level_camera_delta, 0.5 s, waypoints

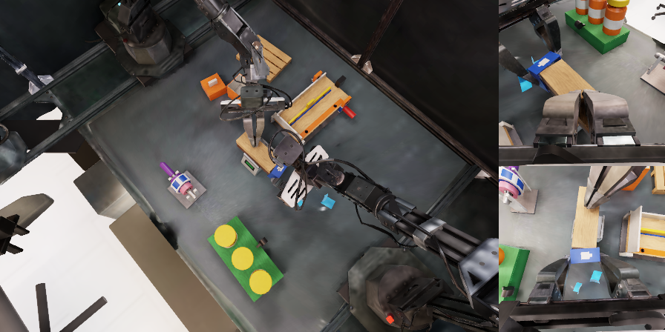R 71 728 210, -49 79 36, 61 2 79, 47. L 7 696 274, 3 56 -83, -100 0 -4, 0. Camera 793, -1 96 29, 100 1 0

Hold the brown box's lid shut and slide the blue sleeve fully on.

R498502500496505497456 L500500500500500500500
